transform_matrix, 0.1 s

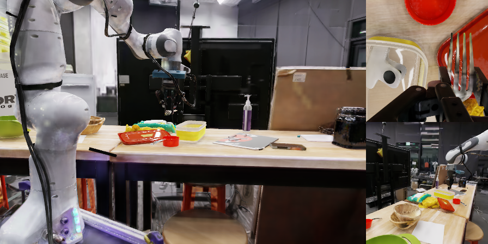R 518 -67 135, 1 5 -100, -30 95 4, 27. Camera -390 -577 229, 89 43 -14, 44 -90 2
matrix: -0.953 -0.303 0.014 0.518 -0.302 0.952 0.048 -0.067 -0.028 0.042 -0.999 0.135; gripper: 0.027

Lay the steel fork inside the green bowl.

matrix: -0.940 -0.338 0.055 0.492 -0.335 0.941 0.044 -0.024 -0.067 0.022 -0.998 0.133; gripper: 0.000
